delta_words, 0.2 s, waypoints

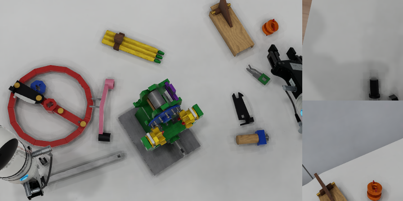R 274 889 349, -18 47 87, 93 36 0, 39. L -213 847 90, -5 100 -2, -33 1 95, 28. Camera 935, 0 96 27, 100 0 0

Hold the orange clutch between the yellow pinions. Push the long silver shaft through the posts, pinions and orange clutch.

R left 2 down 4 away 23 tipaway 0 open 1 L left 6 down 20 near 3 open 1
